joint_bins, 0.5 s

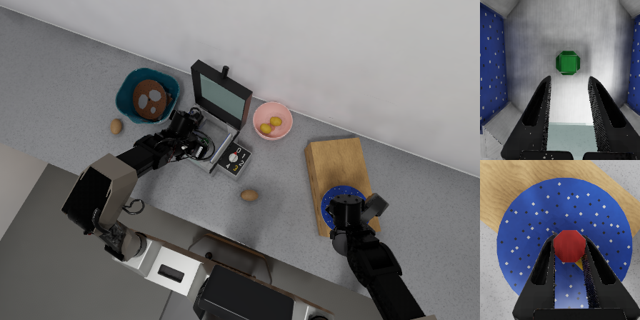R joints 29 96 -70 30 -36 44, 356 -248 192, 58 -26 -78, -39 -92 2, 24. L joints -10 103 -65 16 -3 0, 393 270 124, 49 -9 -87, -20 -98 -2, 34. Camera 204 38 907, 22 9 -97, 38 -92 0

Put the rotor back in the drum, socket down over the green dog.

128 128 128 128 128 128 0 128 128 128 128 128 128 89
